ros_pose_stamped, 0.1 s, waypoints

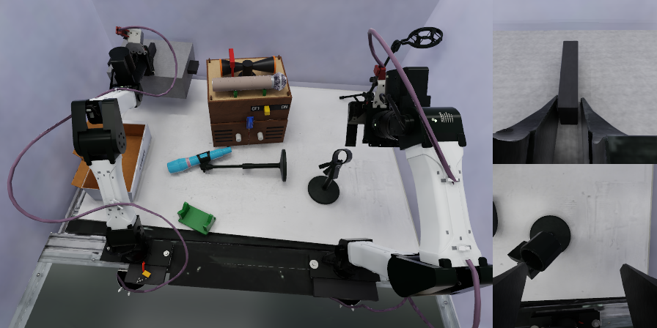R 252 -305 313, 66 -9 -75, -3 -99 10, 86. L 637 386 219, 100 -1 -3, -1 -100 -1, 16. Camera -188 -13 849, 53 2 -85, 7 -100 2
right_pose: {position: {x: 0.2518, y: -0.3053, z: 0.3133}, orientation: {x: 0.935, y: 0.005, z: 0.352, w: 0.051}}
right_gripper: {position: 0.0862}
left_pose: {position: {x: 0.6367, y: 0.3861, z: 0.2193}, orientation: {x: -0.716, y: 0.008, z: -0.698, w: 0.002}}
left_gripper: {position: 0.0160}

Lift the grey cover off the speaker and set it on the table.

right_pose: {position: {x: 0.2519, y: -0.3054, z: 0.3135}, orientation: {x: 0.935, y: 0.005, z: 0.352, w: 0.051}}
left_pose: {position: {x: 0.6467, y: 0.3908, z: 0.1645}, orientation: {x: -0.710, y: 0.009, z: -0.704, w: -0.008}}
left_gripper: {position: 0.0000}
